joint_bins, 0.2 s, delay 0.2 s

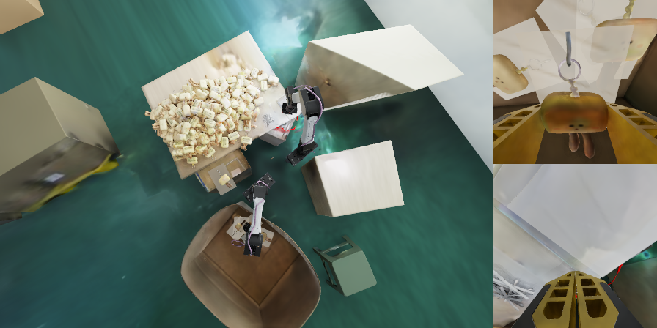R joints -27 123 53 -20 0 20, 270 -319 34, 0 0 -100, -73 -68 0, 0. L joints 133 177 90 -11 0 31, -215 414 -206, 10 -11 -99, 98 21 8, 69. Camera 56 230 1439, 8 -7 -99, -64 -77 0

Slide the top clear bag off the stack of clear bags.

128 129 128 129 128 128 0 128 136 137 127 129 128 157
